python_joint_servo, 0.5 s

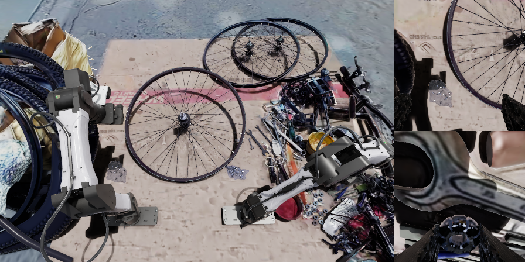R joints -71 128 101 -63 0 -105, 142 -630 32, -1 2 -100, 56 -83 -2, 38. L joints 13 77 98 -85 7 9, 271 278 306, 44 -1 -90, 3 -100 3, 94. Camera -182 -39 919, 54 1 -84, -1 -100 -2
right.servo_j([-1.234, 2.233, 1.755, -1.106, -0.001, -1.836])
right.gripper.move(0.038)
left.servo_j([0.231, 1.352, 1.708, -1.486, 0.117, 0.163])
left.gripper.move(0.094)

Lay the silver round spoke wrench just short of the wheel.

right.servo_j([-1.141, 1.922, 1.598, -1.252, -0.002, -1.804])
right.gripper.move(0.000)
